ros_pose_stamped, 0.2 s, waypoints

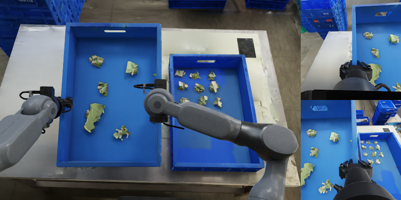R 601 31 251, 49 1 -87, 2 -100 0, 15. L 589 409 256, 58 2 -81, 2 -100 -1, 17. Camera 110 47 1243, 44 1 -90, 3 -100 0
right_pose: {position: {x: 0.6013, y: 0.0310, z: 0.2511}, orientation: {x: -0.968, y: -0.011, z: -0.251, w: 0.005}}
right_gripper: {position: 0.0154}
left_pose: {position: {x: 0.5888, y: 0.4090, z: 0.2561}, orientation: {x: -0.952, y: -0.011, z: -0.307, w: 0.006}}
left_gripper: {position: 0.0166}

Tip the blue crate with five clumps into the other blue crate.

right_pose: {position: {x: 0.5997, y: 0.0134, z: 0.2800}, orientation: {x: -0.957, y: -0.008, z: -0.289, w: 0.001}}
right_gripper: {position: 0.0000}
left_pose: {position: {x: 0.5909, y: 0.3925, z: 0.2845}, orientation: {x: -0.951, y: -0.011, z: -0.308, w: 0.005}}
left_gripper: {position: 0.0000}
